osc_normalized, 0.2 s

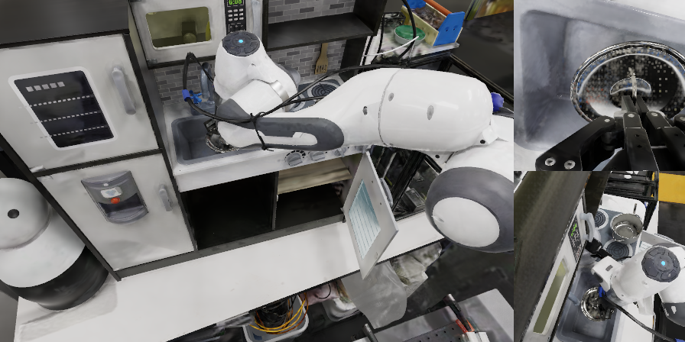R 722 359 529, 34 8 -94, -21 98 0, 5. Camera 66 474 1151, 61 -19 -77, -30 -95 0

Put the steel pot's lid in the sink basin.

[-0.001, -0.002, -0.108, -0.009, 0.000, 0.003, 1.00]
